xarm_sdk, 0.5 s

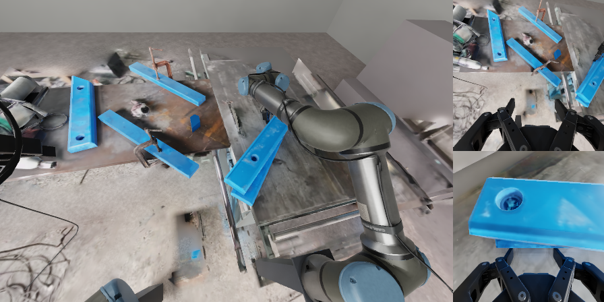R 774 -458 13, -29 -35 -89, -77 64 0, 88. L 388 340 386, 43 -18 -89, -3 -98 19, 88. Camera 151 8 705, 52 -18 -84, -19 -98 9
right.set_servo_cartesian([773.8, -457.6, 13.0, -180.0, -26.7, -129.8])
right.set_gripper_position(850)
left.set_servo_cartesian([387.7, 340.2, 385.5, 168.1, -25.1, 3.5])
left.set_gripper_position(850)

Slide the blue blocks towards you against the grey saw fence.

right.set_servo_cartesian([762.7, -474.3, 14.1, -179.9, -26.7, -132.1])
left.set_servo_cartesian([390.4, 319.4, 374.1, 165.7, -24.5, 4.0])
